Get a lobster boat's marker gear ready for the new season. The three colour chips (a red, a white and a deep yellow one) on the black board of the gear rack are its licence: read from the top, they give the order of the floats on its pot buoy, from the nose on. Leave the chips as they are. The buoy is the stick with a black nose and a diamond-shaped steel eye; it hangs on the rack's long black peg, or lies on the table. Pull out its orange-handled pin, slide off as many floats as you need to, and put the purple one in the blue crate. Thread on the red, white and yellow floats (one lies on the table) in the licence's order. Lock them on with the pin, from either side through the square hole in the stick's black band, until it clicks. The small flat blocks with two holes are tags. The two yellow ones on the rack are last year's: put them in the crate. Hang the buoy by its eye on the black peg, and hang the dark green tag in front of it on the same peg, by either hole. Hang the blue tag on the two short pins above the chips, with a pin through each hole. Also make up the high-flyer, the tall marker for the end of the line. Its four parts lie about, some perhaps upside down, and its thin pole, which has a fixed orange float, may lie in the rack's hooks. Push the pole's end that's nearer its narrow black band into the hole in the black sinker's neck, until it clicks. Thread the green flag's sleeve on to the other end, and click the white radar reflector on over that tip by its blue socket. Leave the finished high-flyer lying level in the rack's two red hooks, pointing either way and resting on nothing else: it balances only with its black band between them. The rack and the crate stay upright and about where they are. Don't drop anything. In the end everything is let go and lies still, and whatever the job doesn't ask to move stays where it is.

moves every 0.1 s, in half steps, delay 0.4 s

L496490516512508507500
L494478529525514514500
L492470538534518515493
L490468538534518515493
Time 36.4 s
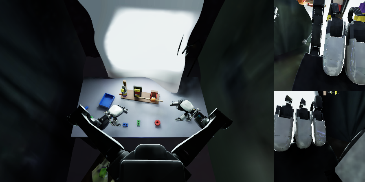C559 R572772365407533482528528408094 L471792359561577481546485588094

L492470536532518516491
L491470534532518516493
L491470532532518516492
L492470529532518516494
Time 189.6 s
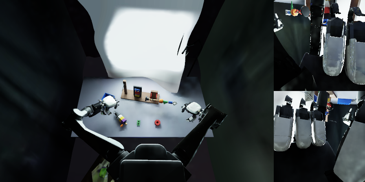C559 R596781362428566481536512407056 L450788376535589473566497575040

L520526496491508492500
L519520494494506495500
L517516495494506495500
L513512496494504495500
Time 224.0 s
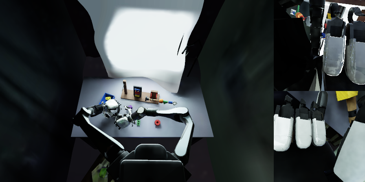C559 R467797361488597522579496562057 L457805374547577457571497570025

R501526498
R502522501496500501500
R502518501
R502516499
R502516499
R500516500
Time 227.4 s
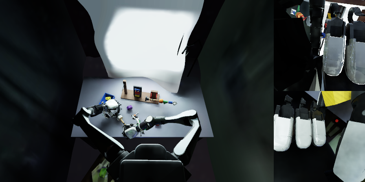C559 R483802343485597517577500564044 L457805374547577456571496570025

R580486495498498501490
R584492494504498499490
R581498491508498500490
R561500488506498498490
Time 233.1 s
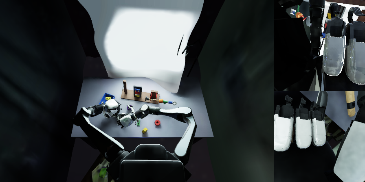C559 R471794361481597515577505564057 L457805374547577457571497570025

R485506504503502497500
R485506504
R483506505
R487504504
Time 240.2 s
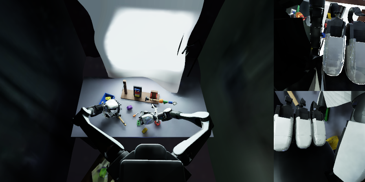C559 R517804371488597523591502541044 L457805374547577457571496570025

R498498501501500502506
R500498500500500500505
R500498500500500500505
hold
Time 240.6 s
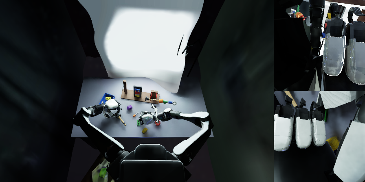C559 R517805372490597522592501540053 L457805374547577457571496570025

hold
hold
hold
R502474493
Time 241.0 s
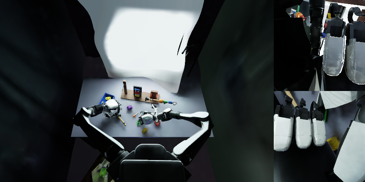C559 R517805372489597522592501540055 L457805374547577457571496570025

R505448488
R512440484494502502500
R520446482488506501500
R528456469478510502500
R531458458472510504500
R534466451466510504505
R535472450465508502505
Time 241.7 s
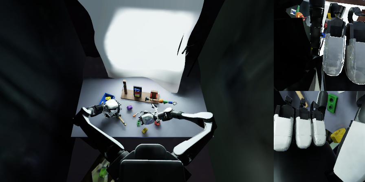C559 R517797368489598518592504539055 L457805374547577457571496570025

R540478453466508497505
R543482454465508494500
R551486467468508489505
R555488476471508486500
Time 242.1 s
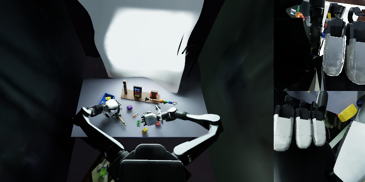C559 R523791358488599496594513531055 L457805374547577457571496571025

R560492491474510483505
R560496499476514482500
R551504504476514482500
R546510507475514484500
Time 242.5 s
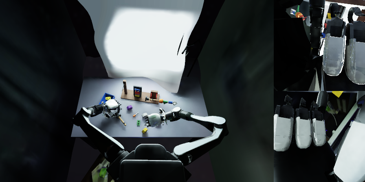C559 R531788349492595470596515522056 L457805374547577457571496571025

R530516504476510488500
R516520497476508490500
R505516494484504494500
R500516494489500497505
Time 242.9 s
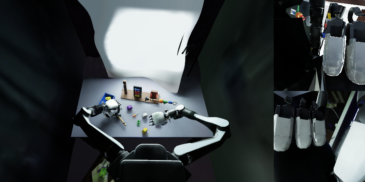C559 R541788346499587451599507510056 L457805374547577457571496571025

R500514492487500498505
R497514490487502498500
R497514490489502499500
R499514490489502499500
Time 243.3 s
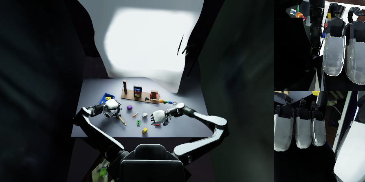C559 R544790346501580440600502504056 L457805374547577457571496571025

R500514492487502498500
R498510494491500498500
R498506499
hold
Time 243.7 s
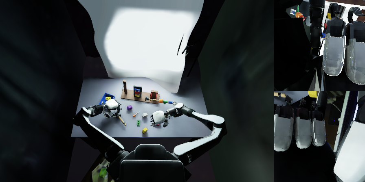C559 R544793344501575433600501504057 L457805374547577457571496571025

hold
hold
hold
hold
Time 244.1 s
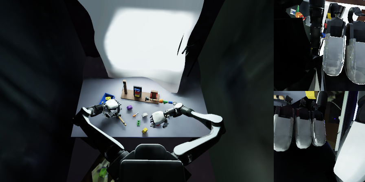C559 R543794343502571430600501503057 L457805374547577457571496571025

hold
R501518516
R499536534498502501500
R497544540
R494538535
R492528523500502500500
R493522519
R494520516
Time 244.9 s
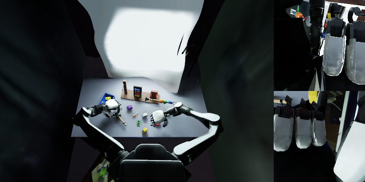C559 R544798347501571430600500502057 L457805374547577457571496571025

R497518518
R497514511
R496512509
R496510509
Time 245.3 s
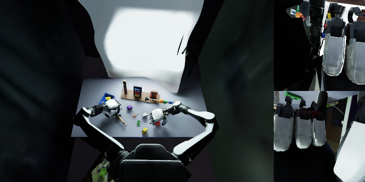C559 R544804352501571430600500501057 L457805374547577457571496571025

R497510511
R499510511
R498508507
R498504501498500501467
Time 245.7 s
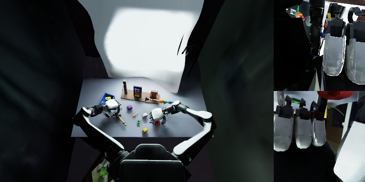C559 R544807355501571430600500501057 L457805374547577457571496571025

R498502499500500500467
R498502501500500500477
R498502501500500500487
R498502501500500500487
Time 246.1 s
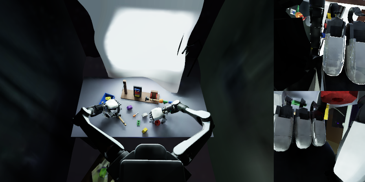C559 R543808356500571429600501501055 L457805374547577457571496571025

R498500501500500500487
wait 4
R498480509
R499460517
R495456510504498505490
R491462498506498507490
R473448470511492516490
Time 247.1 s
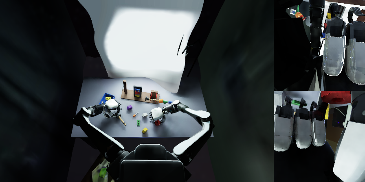C559 R543808356501570429600500501044 L457805374547577457571496571025

R455430453516488525490
R448424459521492529490
R454432472527496528490
R462444490530500523490
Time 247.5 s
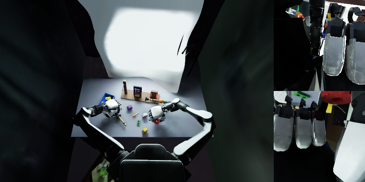C559 R541801357499573431600503503044 L457805374547577457571496571025

R466450497531500522490
R463458502533500522490
R462462505533500520490
R460468505532498518490
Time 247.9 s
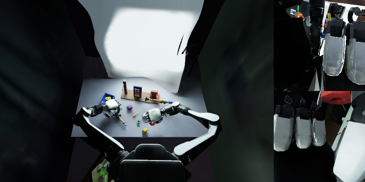C559 R530789351490583445597520512044 L457805374547577457571496571025

R457472504534498515490
R454480501534496515490
R451484496534494515490
R447492490533492513490
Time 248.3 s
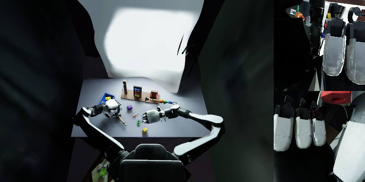C559 R522782352477592467593530520044 L457805374547577457571496571025

R441498484532490511490
R438506479531488512490
R437512477530488510490
R436522473531488508490
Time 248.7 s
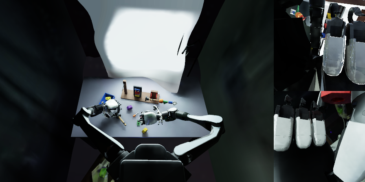C559 R513778354468595493589532532044 L457805374547577457571496571025

R433528471534488509490
R437542468531488508490
R439550468531490506490
R463536481517494501490
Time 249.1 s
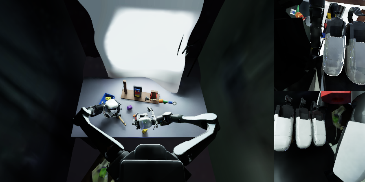C559 R501779352462591515584528546044 L457805374547577457571496571025

R470540482515496500490
R471542487525496501490
R474550483520498498490
R478542481514498498490
